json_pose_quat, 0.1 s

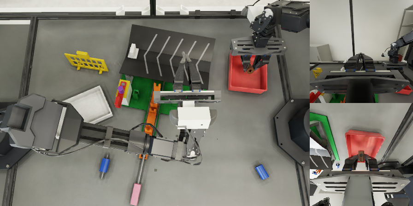R 194 -294 57, -26 0 -97, 0 -100 1, 20. L 124 -73 244, 98 0 22, 0 -100 0, 4. Camera -146 -1 780, 30 0 -95, -1 -100 0
{"right": {"position": [0.194, -0.294, 0.057], "rotation": [0.002, 0.991, -0.002, -0.131], "gripper": 0.020}, "left": {"position": [0.124, -0.073, 0.244], "rotation": [0.002, 0.625, 0.001, 0.781], "gripper": 0.004}}

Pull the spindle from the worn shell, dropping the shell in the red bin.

{"right": {"position": [0.194, -0.295, 0.057], "gripper": 0.046}, "left": {"rotation": [0.002, 0.625, 0.002, 0.780], "gripper": 0.000}}
